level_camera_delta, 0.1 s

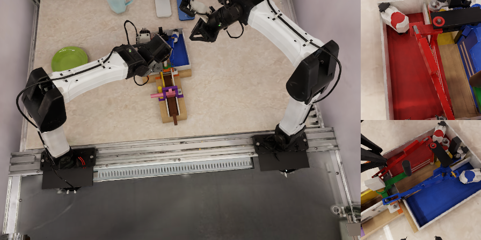R 43 705 506, -64 76 9, 34 17 93, 24. L -117 798 459, -1 82 58, 100 -3 6, 24. Camera 912, 0 96 28, 100 0 0

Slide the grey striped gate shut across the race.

R500500500500500500499 L500501499500500501499
